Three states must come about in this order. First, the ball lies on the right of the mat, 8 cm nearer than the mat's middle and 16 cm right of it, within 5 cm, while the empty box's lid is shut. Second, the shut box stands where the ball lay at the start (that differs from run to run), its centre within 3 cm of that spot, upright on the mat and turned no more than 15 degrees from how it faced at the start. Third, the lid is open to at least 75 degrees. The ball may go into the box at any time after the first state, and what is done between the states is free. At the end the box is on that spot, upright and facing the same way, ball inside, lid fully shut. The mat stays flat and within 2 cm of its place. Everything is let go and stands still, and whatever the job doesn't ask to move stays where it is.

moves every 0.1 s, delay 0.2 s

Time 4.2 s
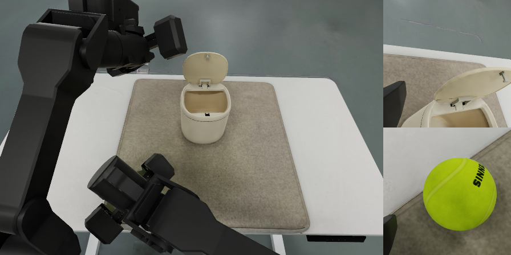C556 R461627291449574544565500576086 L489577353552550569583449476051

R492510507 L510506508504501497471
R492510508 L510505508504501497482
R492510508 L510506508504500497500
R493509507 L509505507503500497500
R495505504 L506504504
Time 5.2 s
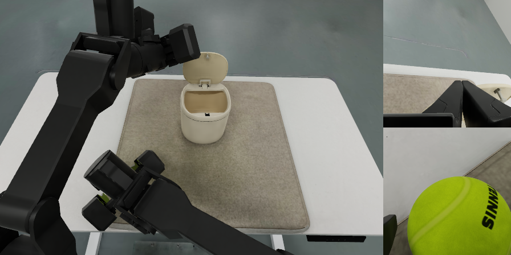C556 R455635297450574544566500575072 L495581358556541572578446470000

R500501500500499500490
R500501500500499500490
R500501500500500500490
R502497499 L500501505
R503495497 L501500508
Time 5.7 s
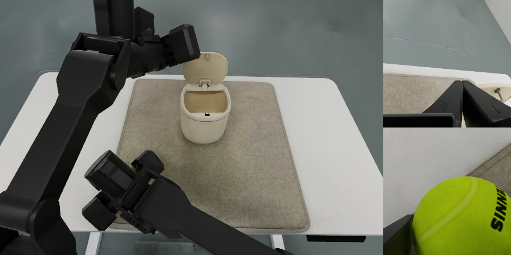C556 R455635297449574544565500576062 L495581358556541572578446470000

R503492497 L502500508
R503493498 L502501507
R503494498 L501500507
R503494498 L500500507
R503495498 L501501506
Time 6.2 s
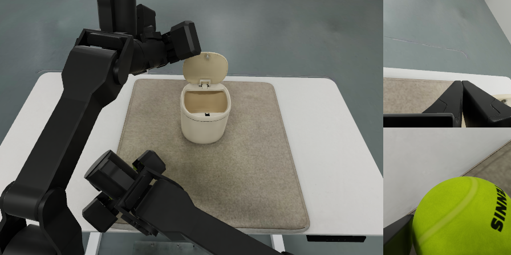C556 R456632295449574544565500576062 L496581362556541572579445471000

R502495499 L501500505
R501497499 L501500504
R501496499 L501500504
R502496499 L501500504
R502495500 L500500505
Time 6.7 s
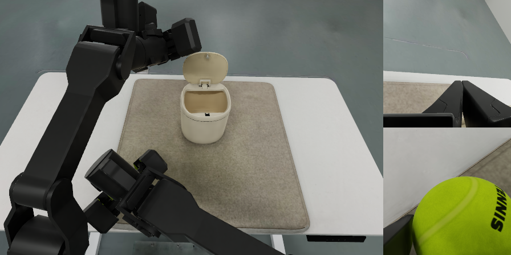C556 R457631295450575544565500576062 L496581364555541572578445471000

R501496499 L501500504
R501496499 L502500504
R501496499 L501499504
R502496499 L500501504
R502496499 L501500503
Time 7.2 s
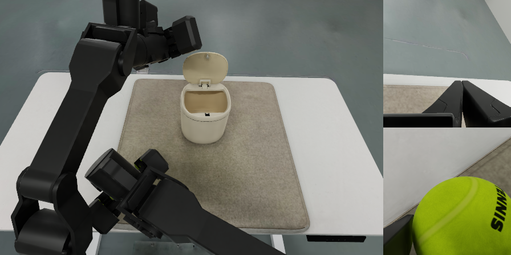C556 R458629294450575544565500576062 L496581366555541572578445471000

R502496499 L501501504
R501497500 L501500503
hold
hold
hold
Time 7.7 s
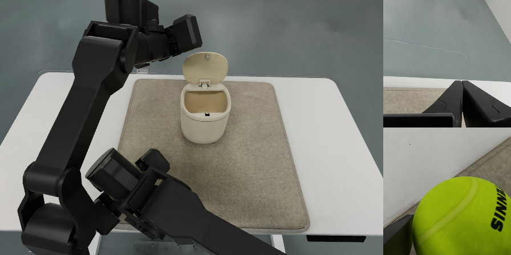C556 R459628294449574544565500576062 L497582368555541572578445471000

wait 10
R504502503
R509505507500501499490
R511507508
R510507507
R507505504500500499490
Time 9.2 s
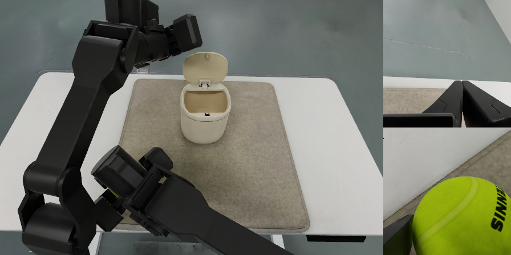C556 R462629296451575545566499575062 L497582368556541572578445471000

R507502504
R508500504501501499490
R509500505
R508500505
R506500504
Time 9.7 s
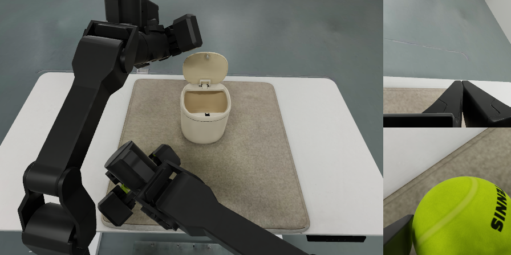C556 R466629299452575546567498574062 L497582368556541572578445471000

R506500504
R506501503500500499490
R505500502
R504500502
R504500503
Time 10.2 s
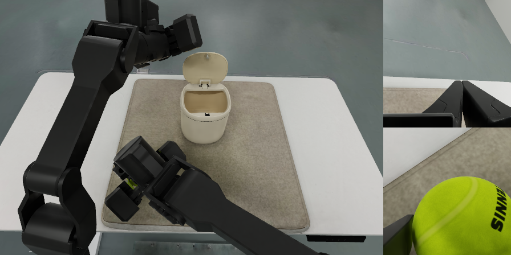C556 R469629301452575546567497574062 L497582368556541572578445471000

R504500503500501499490
R503500502
R503500502
R504500502
R504501502
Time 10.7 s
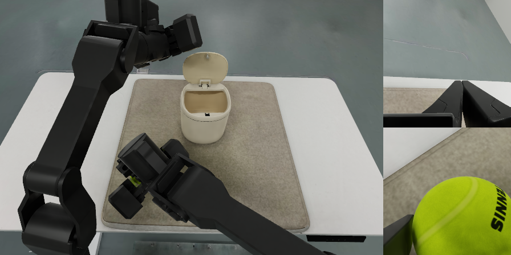C556 R470629302453575546567497574062 L497582368556541572578445471000

R503501502
R504501502
R504500502
R504500502500500499490
R503500501
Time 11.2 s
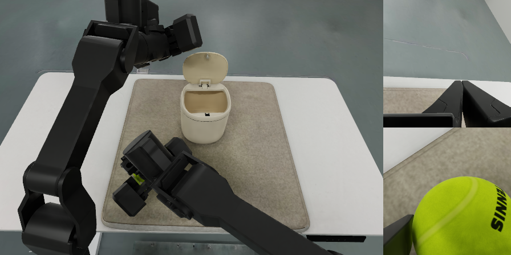C556 R472629303453575546568497574062 L497582368556541572578445471000

hold
hold
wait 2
R506500504500501500490
R524499512501502499490
R548498523501504497490
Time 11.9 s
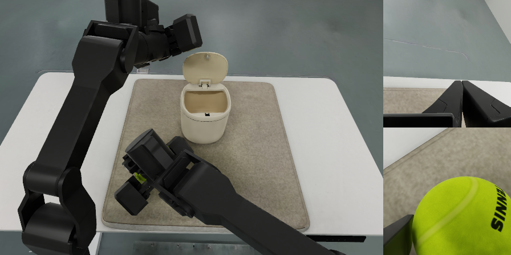C556 R475629304454575547568496573062 L497582368556541572578445471000

R570498528502505495490
R586497527502506494490
R596500521501507493490
R598501512501507494490
R594504503501507494490
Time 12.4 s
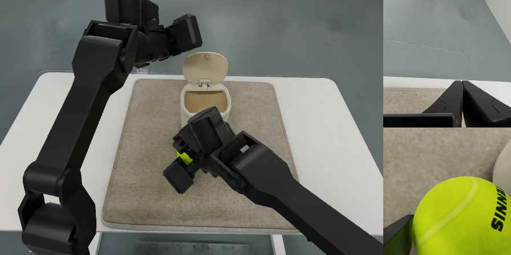C556 R514627316465577553575488566062 L497582368556541572578445471000

R584505494501506495490
R568505489501505495490
R551505489501505496490
R530504492500503498490
R512502496
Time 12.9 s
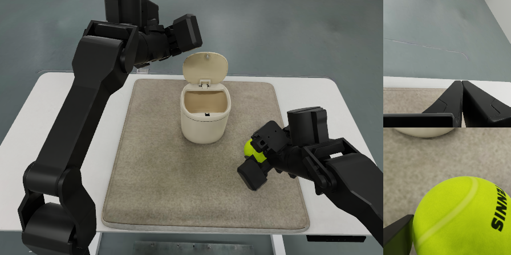C556 R549628314477579557579481558062 L497582368556541572578445471000

R502500499
hold
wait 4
R499507499
R499512499
R499516499
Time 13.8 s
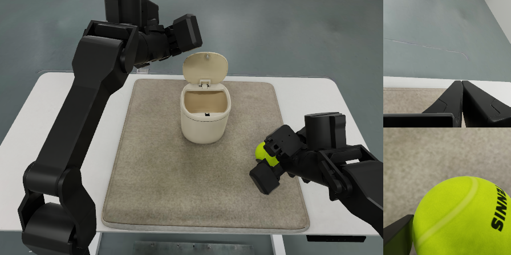C556 R551629313477579557580482558062 L497582368556541572578445471000

R500514500
R500508500 L503502504
R500504500 L507506508
R500502500 L509508510500501500500
R500503500 L509508510
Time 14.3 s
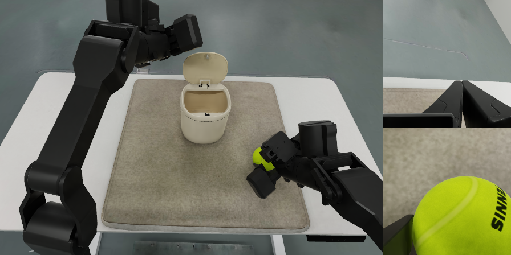C556 R550634312476579557579482558062 L498583369556541572578445470000

R500503500 L509506510500501500500
R500502500 L510506509
L506505506
L502503496
L500501488
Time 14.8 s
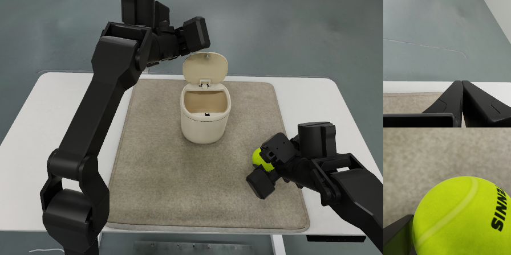C556 R550635312476579557579482558062 L503586373557541571578445469000

L500501486500501500500
L501501485
L501502485
L501502485
L501502485
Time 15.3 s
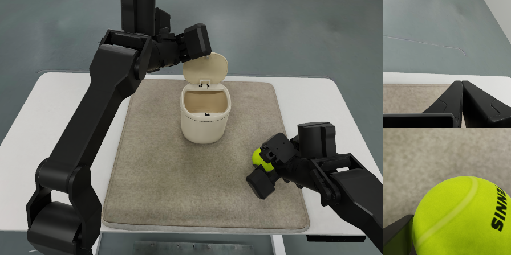C556 R550635312476579557579482558062 L503586366558541571578446468000

L501503486
R499500500501500500524 L500503486
R500500500501500500524 L500505486
R500500500500500500518 L500505485
L499505486
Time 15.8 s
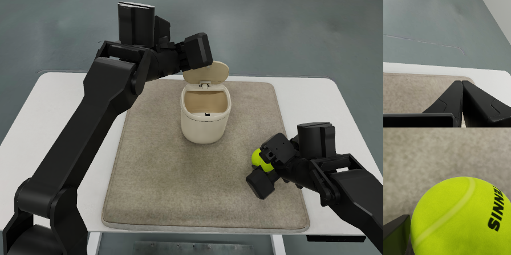C556 R550635312476578557579482558087 L503587358558540571578446468000

L500505486
L499505486
L499504490
R501495497 L499505492498500501500
R502490494 L500506492497500502500
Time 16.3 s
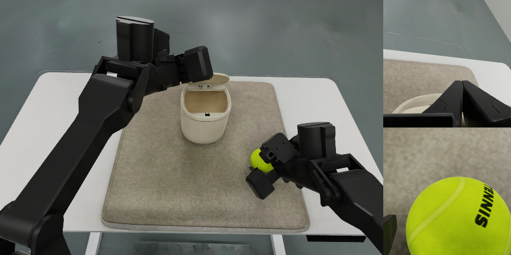C556 R550635312476578558579481558086 L503589353558541571578446468000

R503486493 L501509491496500503500
R503486493 L501509490496499504500
R502490495 L500507493497499503500
R502490495 L500507493497500502500
R502489494 L500508493496500503500
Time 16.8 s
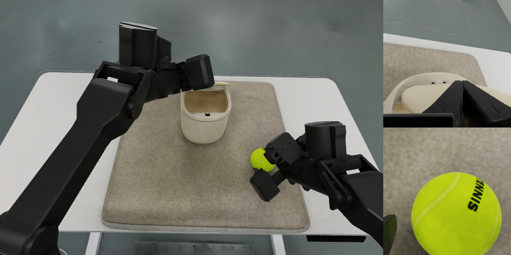C556 R551630309477578558580482557086 L503592348555547569580448472000

R503486493 L500509490495500504500
R503486493 L500509490496500504500
R502489495 L500506493497500502500
R499490500501498499484 L501509495496500502500
R497488505502496498484 L502512494495500504500
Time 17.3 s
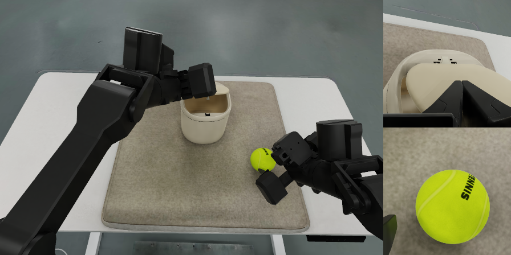C556 R552624306477578558580481557086 L503596344553554565583450474000

R497486507503496498494 L503514493495500505500
R497486508503496498507 L503514493495500504500
R497487507502496498500 L502514493495500504500
R497487507502496498500 L503515493494500504500
R497488508503495498500 L502512496495500504500
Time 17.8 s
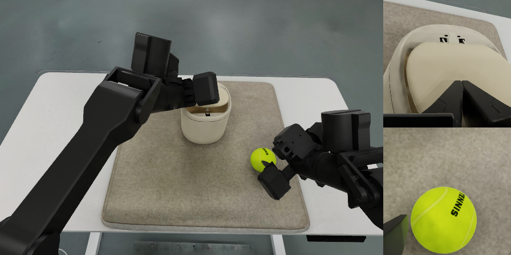C556 R551618310476577559575477562070 L504601341549562561586453478000

R496488508503495498500 L501509499497500503500
R496488509503495497500 L500507500497500502500
R496488509503495497500 L500508499497500502500
R496489508503495498500 L500507499497500502500
R496490508503494497500 L500507500
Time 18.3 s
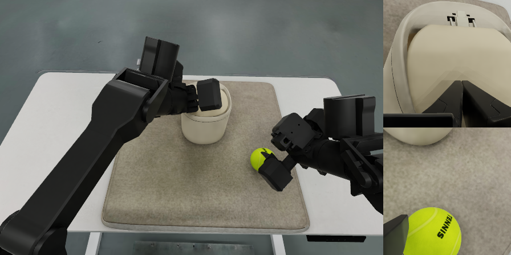C556 R549612314474575561569471566070 L504605340546568557588456481000

R496490510504494497500 L500508500
R495491511504493496500 L500509500
R496492510504494497500 L500510500
R495492511504494497500 L500509500
R495494512504493497500 L500508500
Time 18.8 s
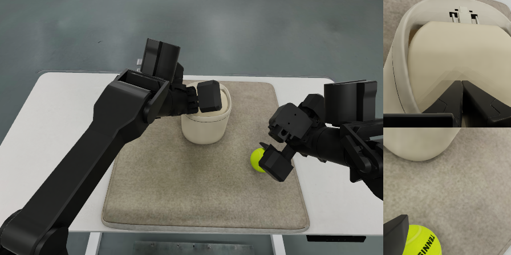C556 R547608318471573562560463571070 L504606340546568557588456480000

R494494513505492496500 L500508500
R497497509503495497500 L500508500
R498499506502496498500 L499502499
R497499505502497499500 L498496499
R497500506502496498500 L498491500
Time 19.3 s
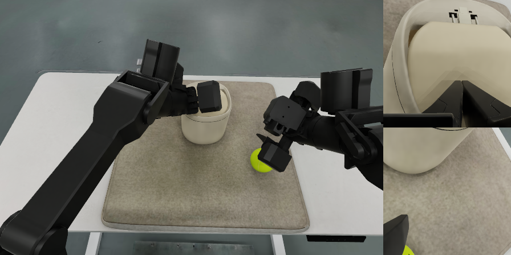C556 R545607323468571563551457574070 L504606340546568557588456480000

R497499507503496498500 L498488500
R497499507503496498500 L498486499
R497499507502496498500 L498486499
R498500505501497498500 L499489500
R497501506502496498500 L493496501499497501500
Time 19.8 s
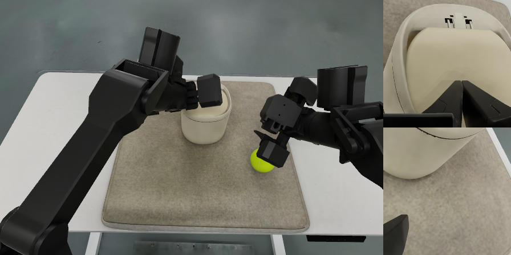C556 R544606327466569564544452576070 L504601339546570555588457481000

R497502508503495498500 L487501501497495501500
R496502510504495498500 L485502500496493501500
R495502510504494497500 L485502501497493501500
R497502507502496498500 L488502501498495501500
R497503507502496498500 L489502500497495501500
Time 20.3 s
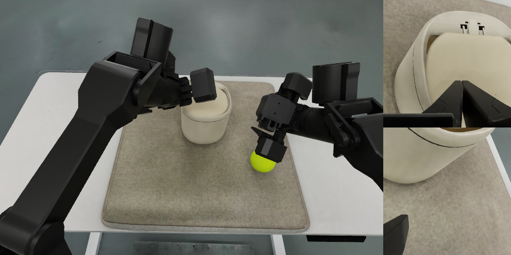C556 R542608331463567564535446577070 L498601340539573556590458491000

R496504508503495497500 L486501500497494501500
R496505509504494497500 L484501501496494501500
R496505509504494497500 L485503501496494501500
R497504507502496498500 L489502501497495501500
R496505508502495498500 L493505501497494501500
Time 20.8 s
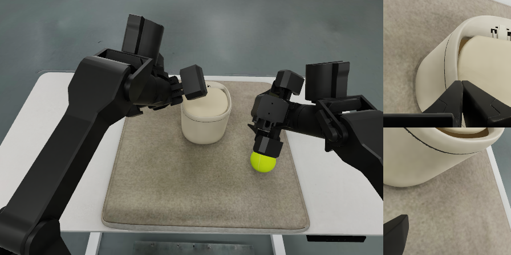C556 R540610334461566564527441576070 L491601340534576555591459500000

R496506510504494497500 L495508502497493501500
R495507512505493496500 L495511503496492501500
R496506509503494497500 L496509502496494501500
R496506508503495498500 L497507502497494501500
R495504509504495497500 L497508502497494501500
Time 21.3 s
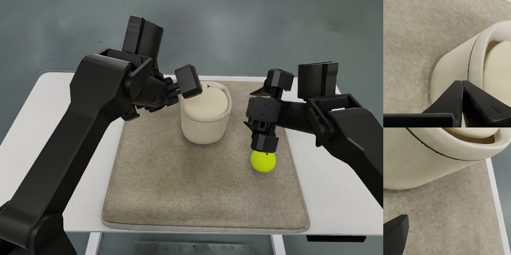C556 R538613339457564564515436575070 L488605341526580554591462514000

R496506509503495497500 L497508502497494501500
R496505508503495497500 L497508502497495501500
R497504507503495498500 L497506502497495501500
R498502506502496498500 L498507501498496501500
R498501505502497499500 L499507501
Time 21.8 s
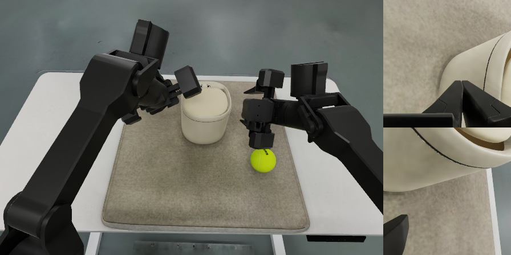C556 R536616342455563563508432573070 L487608342520583552591464523000

R498501504 L500508501
R499501503501498499500 L500506501499499500500
R499502503 L500506501
R499500503501498499500 L499505501499498500500
R499501502 L499506500
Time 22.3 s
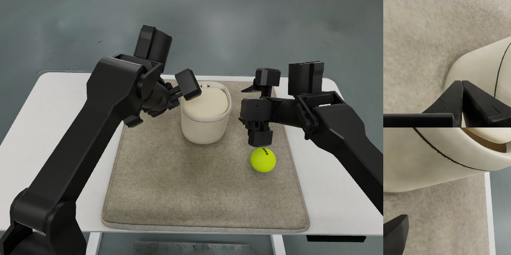C556 R535617344453562563503430572070 L487612342518584551590465526000

R500501502501499499500 L500505500
R499500502501498499500 L500505501
R499500503 L500504501499499500500
R499500503501498499500 L499504501
R499500502 L499504501
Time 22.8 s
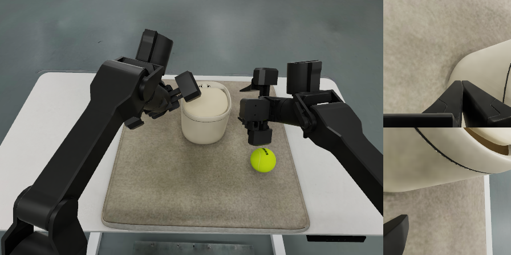C556 R535617345452562562501429571070 L487614343517584551590465527000

R499501502501499500500 L499504500500499501500
R499500503501499500500 L500505500
R499501502501499499500 L499504501500498500500
R499501502501498499500 L500504501
L500503500
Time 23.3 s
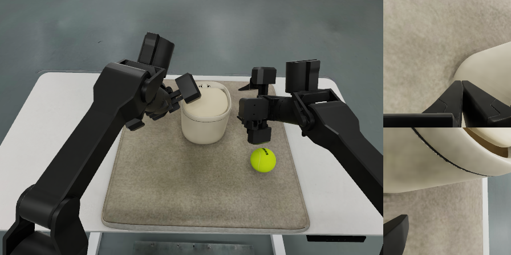C556 R535618346452562562499429570070 L487616343516585551590466528000

hold
hold
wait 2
R493501500 L506500500
R488502499500499500500 L512501500499499500500
R485502498500498500500 L515500500
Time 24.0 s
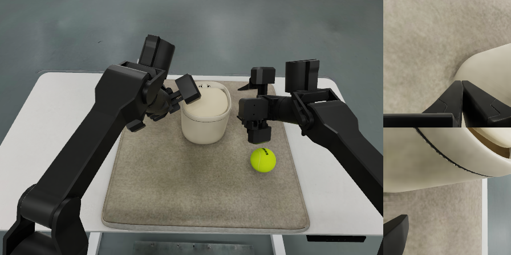C556 R534618347451561562497428569070 L487616343516585551589466529000

R489502498 L511501500
R488502498 L511500501
R487501498 L513500502
R492501499 L509499501
R494501499 L505500500
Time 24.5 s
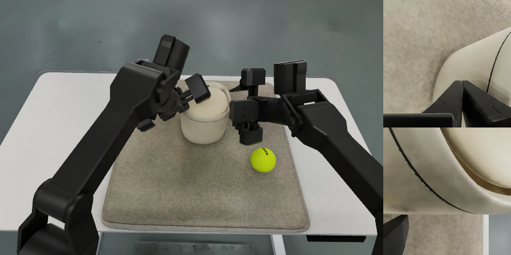C556 R529618346453562563497428569070 L492616344513585551589467532000

R493495496 L503495497
R492489495 L502490496
R491487495 L501488496
R489489492 L498492493
R486493489 L495497490
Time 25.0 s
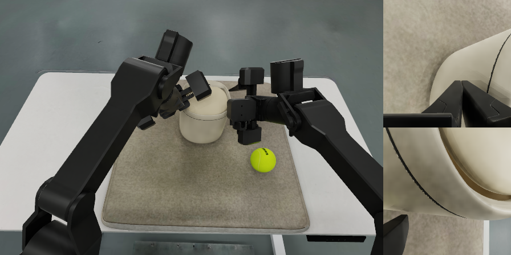C556 R527616346453563562497429570070 L491612343513585551589467532000

R484496487 L493499489
R484496488 L493500489
R485495488 L493499489
R484495487 L494499489
R485496487 L494499489
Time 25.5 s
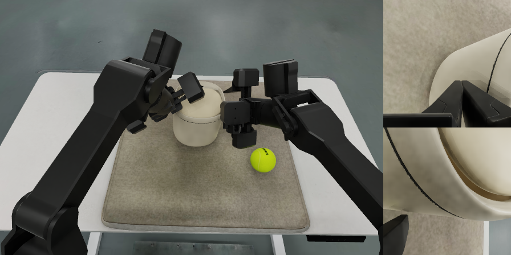C556 R523615341453563562496429570070 L486612338512585551589468533000

R488496490 L496499492
R488497491 L497500492
R485497489 L495500490
R484498487 L493501489
R484497487 L494500489
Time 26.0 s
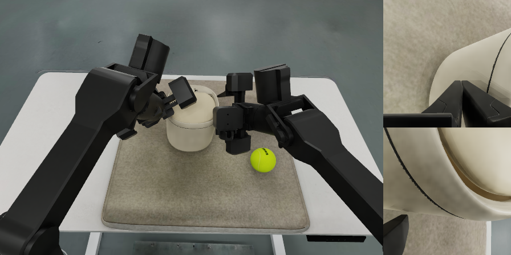C556 R517615336454563562496429570070 L481611333512585551589468533000

R485497487 L493500490
R484497487 L493501490
R484498487 L494500489
R487498490 L496501492
R488497491 L497501492
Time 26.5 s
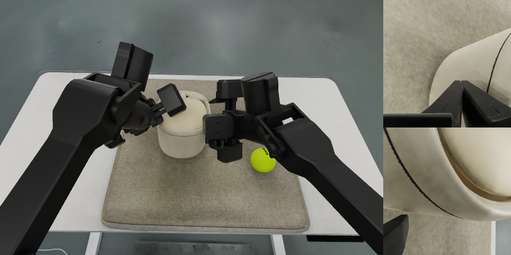C556 R512615332454563562496428570070 L476611328512585551589468533000

R486497489 L495500491
R484497487 L493500489
R484497487 L493500489
R485498487 L493501489
R484497487 L493501490
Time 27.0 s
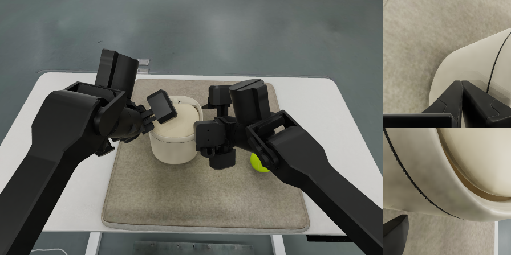C556 R507614327454563562496428570070 L471611323512585551589467533000

R485498487 L494501489
R488497490 L497500492
R487497490 L496500492
R486498489 L495500491
R485497487 L493500490
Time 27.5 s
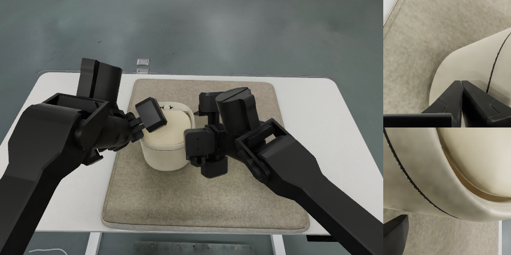C556 R503615323454563563496428569070 L466611319512585551589467533000

R485497487 L493500489
R484497487 L493501489
R484498487 L493500490
R485498487 L494500490
R488497489 L497500493
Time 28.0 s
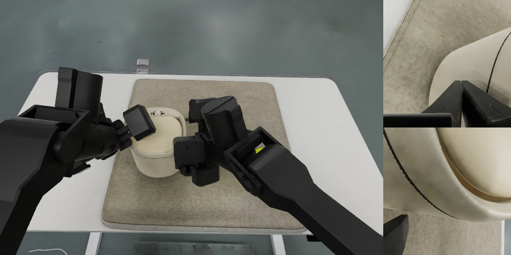C556 R498615318454563563495428569070 L461611314513585551589467533000

R487497489 L496500492
R485498488 L494501491
R484497487 L493501489
R485497487 L494500490
R484497486 L493500490
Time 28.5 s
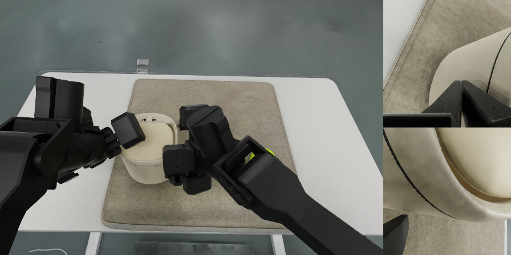C556 R492615313455563563495428569070 L456611310512585551589467533001

R484497486 L493500489
R484497486 L493500489
R487497489 L496500493
R488497490 L497500493500502499499
R486497488 L495501491
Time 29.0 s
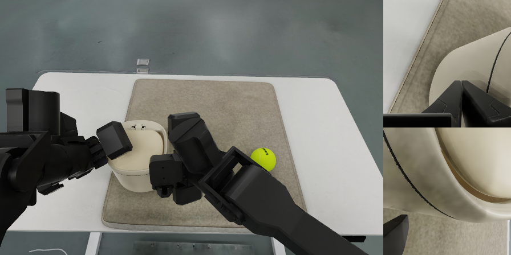C556 R488614309455563563495427569070 L452611305513585551589467533001

R483497486 L493500490
R484497486 L493500490
R485497487 L493500490
R484496487 L493500489
R484498486500499501500 L493500490
